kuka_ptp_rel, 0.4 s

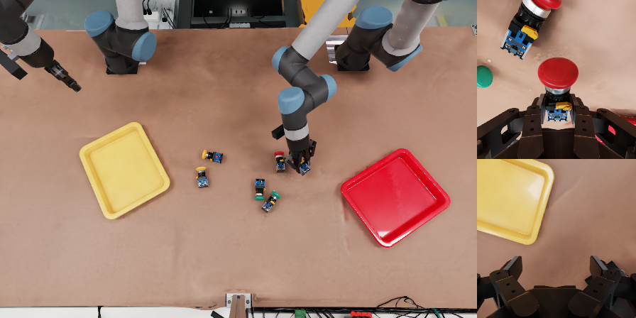R joints -204 -116 117 -88 -90 17, 323 -522 296, -4 2 -100, -65 -76 1, 85. L joints -234 -66 113 -140 -57 90, 543 241 80, 47 28 -84, -59 80 -6, 29. Camera 812 15 942, -33 -1 -94, 0 100 -1

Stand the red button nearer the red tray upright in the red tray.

L: PTP_REL {A1 5.23, A2 -5.08, A3 2.32, A4 -4.54, A5 -0.57, A6 -8.05}
L: GRIP(0.1)
